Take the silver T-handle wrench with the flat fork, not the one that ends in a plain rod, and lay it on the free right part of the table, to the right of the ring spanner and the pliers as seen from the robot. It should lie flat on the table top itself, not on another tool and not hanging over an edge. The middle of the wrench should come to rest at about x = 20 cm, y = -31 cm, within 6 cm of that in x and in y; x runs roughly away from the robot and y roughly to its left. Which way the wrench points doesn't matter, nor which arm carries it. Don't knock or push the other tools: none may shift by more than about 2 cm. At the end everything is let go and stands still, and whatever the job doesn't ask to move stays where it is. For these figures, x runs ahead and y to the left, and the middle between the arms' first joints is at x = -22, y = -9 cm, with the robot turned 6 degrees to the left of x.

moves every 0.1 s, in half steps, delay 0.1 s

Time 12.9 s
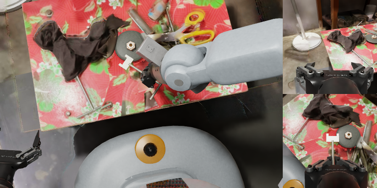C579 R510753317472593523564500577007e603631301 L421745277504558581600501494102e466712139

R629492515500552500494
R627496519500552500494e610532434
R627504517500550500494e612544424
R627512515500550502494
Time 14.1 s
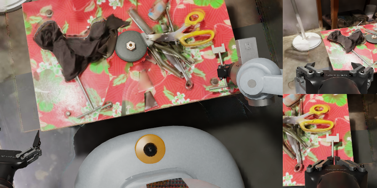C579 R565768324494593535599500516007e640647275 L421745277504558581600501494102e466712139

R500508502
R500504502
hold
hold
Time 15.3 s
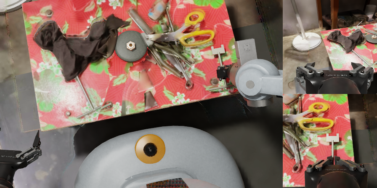C579 R565770324494593535599500516007e639648276 L421745277504558581600501494102e466712139

R499512494
R498512496
R498512496
R500512498
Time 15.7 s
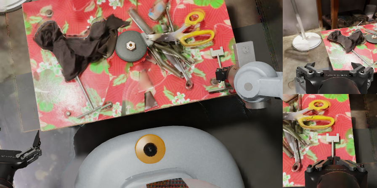C579 R564772323494593535599500516007e638648278 L421745277504558581600501494102e466712139

R500512498
R500512498
R500510500
R502506500
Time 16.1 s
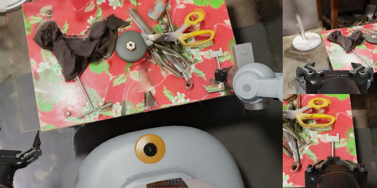C579 R564775323494593535599500516007e637649279 L421745277504558581600501494102e466712139

hold
R500500500
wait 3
R500500500500500500524
R500498500500500500524
R500494498500500500519
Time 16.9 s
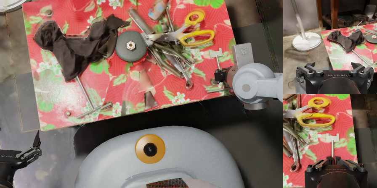C579 R564775323494593535599500516017e637649279 L421745277504558581600501494102e466712139

R500490498500500500506
R503468494
R503448490
R500418486
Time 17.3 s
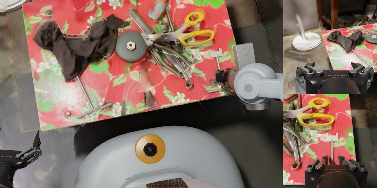C579 R565770321495594534599500516029e640648274 L421745277504558581600501494102e466712139

R500396484
R495394487e541504426
R495404491e534512433
R495434495
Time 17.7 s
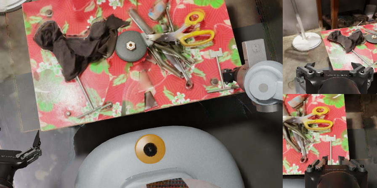C579 R566753317495594534599499516029e646647264 L421745277504558581600501494102e466712139

R496458500
R498480500
R498492502
hold
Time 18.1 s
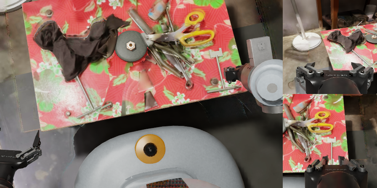C579 R565747316494594535599500516029e648647259 L421745277504558581600501494102e466712139

hold
hold
hold
hold
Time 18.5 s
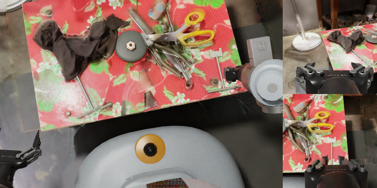C579 R565747317494593535599500516029e648647259 L421745277504558581600501494102e466712139

hold
hold
hold
hold
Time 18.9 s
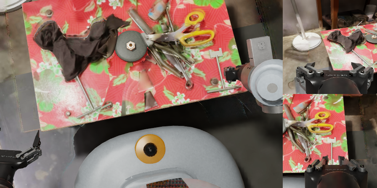C579 R565746317494593535599500516029e648647259 L421745277504558581600501494102e466712139

hold
hold
hold
hold
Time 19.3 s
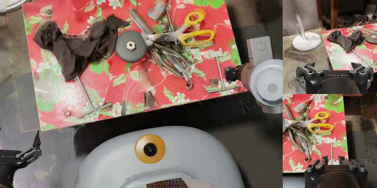C579 R565746317494593535599500516029e648647259 L421745277504558581600501494102e466712139

done
